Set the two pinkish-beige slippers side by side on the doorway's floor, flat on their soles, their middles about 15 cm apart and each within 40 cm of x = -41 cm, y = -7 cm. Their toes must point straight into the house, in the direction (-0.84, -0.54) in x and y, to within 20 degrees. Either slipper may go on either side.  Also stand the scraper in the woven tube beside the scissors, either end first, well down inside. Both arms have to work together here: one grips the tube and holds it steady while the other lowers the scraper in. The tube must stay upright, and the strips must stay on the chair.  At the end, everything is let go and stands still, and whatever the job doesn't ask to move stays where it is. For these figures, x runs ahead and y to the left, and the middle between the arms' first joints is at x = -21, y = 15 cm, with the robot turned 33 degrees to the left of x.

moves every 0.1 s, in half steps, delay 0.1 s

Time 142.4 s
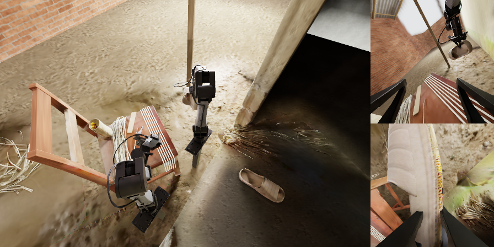C557 R512727448491600503599508514022 L446701369513498599588546490094

R394396394493464525490 L333546506490446456500
R398402386492464523490 L334552501491448457500
R404408374492462523490 L335556495493448458500
R410414368489462523490 L335558492496448458500
R420422358488462524490 L338564490498448457500
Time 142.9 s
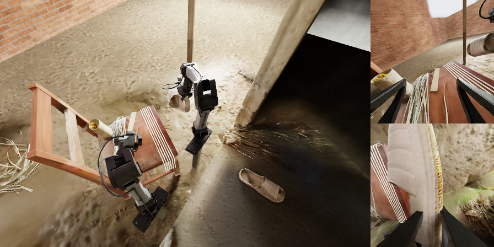C557 R492711430481598496590519539022 L413708370478504597595522521094

R428428352487462522490 L339570487499448458500
R440436345484460522490 L354572484499452461500
R450444338481460519490 L367572481499456466500
R466456346479462515490 L403562483499466471500
R477464355478466514490 L429554485498474477500
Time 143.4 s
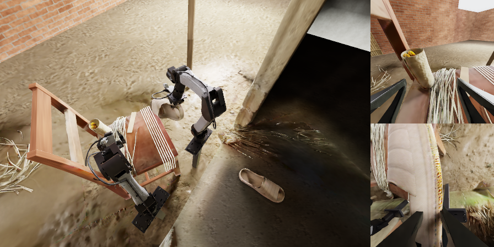C557 R478700403474595485571530564022 L384717369452509587588501548094

R491476387480478510490 L462542486497484485500
R499484414483486507490 L479534488494490489500
R502488446486494505490 L486532488494494492500
R504492465489498506490 L489530488494494495500
R504492475491502504490 L490528490494494495500
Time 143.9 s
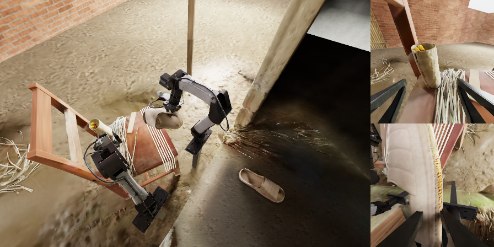C557 R475697388475593475559536572022 L379719369447511584584495554094

R505492476492502506490 L490528490494494495500
R503492478492500506490 L491522492495496496500
R503492478494500505490 L494514495
R503492480494500505490 L498506497
R502494486
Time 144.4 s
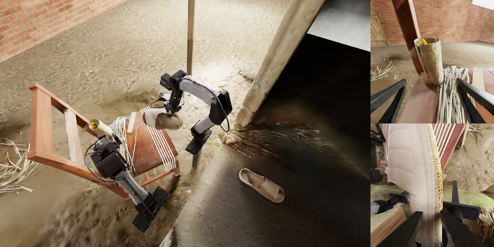C557 R476696386473593473559538571022 L377723367445514582583494556094

R501498492
hold
hold
hold
hold
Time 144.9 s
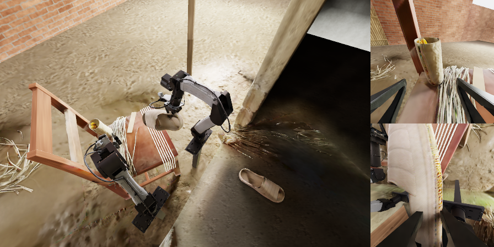C557 R476696385472592471559540570022 L377723367445515582583494556094

R498502491500494500490
R496502478497490500490
R496504451493476500490
R497504428491468502490
R505504402487456502490
R514502388482448503490
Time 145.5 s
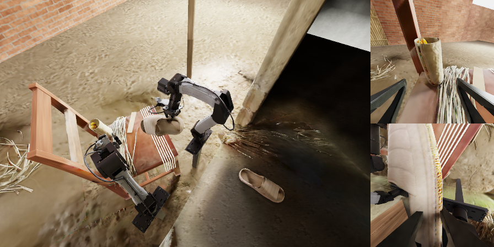C557 R476697376478591464548542577022 L377723367445515582583494556094

R528500387481444501490
R541500390480444500490
R552500399480442500490
R559500404480442500490
R565502412480440497490
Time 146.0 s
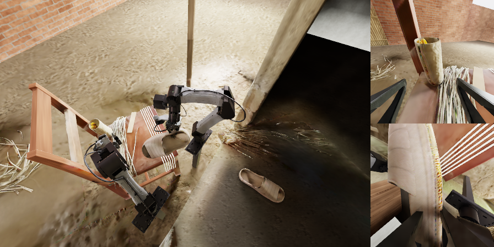C557 R483698353496586449514551585022 L377723367445515582583494556094

R567502418480438497490
R564504425480438497490
R562506429480438497490
R559510432479438495490
R553514431481438494490
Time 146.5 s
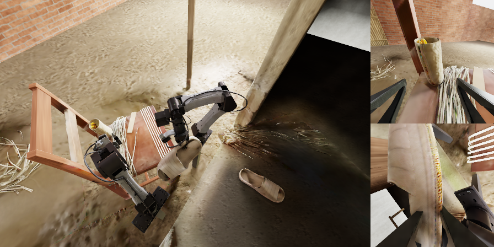C557 R498699337523580445480559578022 L377723367445515582583494556094

R552518429480438493490
R551518428480438493490
R551522425480438493490
R555526422480438493490
R561532420478438491490
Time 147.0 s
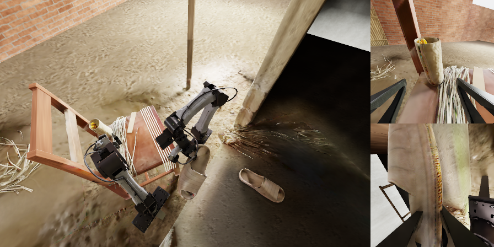C557 R511704324552574457455567559022 L377723367445515582583494556094

R565534420477438492490
R570536416476438491490
R575538413474438492490
R579538409471438491490
R584540405468438491490
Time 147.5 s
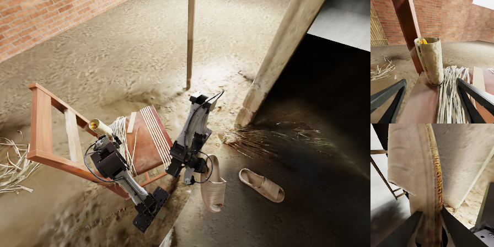C557 R528714312572567482440573533022 L377723367445515582583494556094

R593544407467440489490
R600550406466440488490
R607554413468442487490
R610558416467444485490
R613560424467446485490
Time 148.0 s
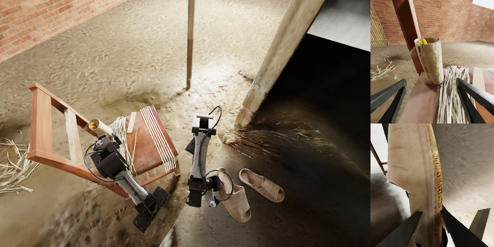C557 R549727298578562508438578498022 L377723367445514582583494556094

R615562430468448484490
R615562437468450484490
R617564443471452484490
R600568456475460486490
R583572464479468485490
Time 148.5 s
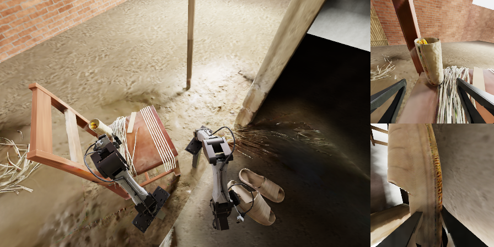C557 R572742287575561526448578466022 L377723367445514582583494556094

R551568478486480488490
R529564481489488488490
R513546488491494492490
R509530486491496492490
R509514486493496490490
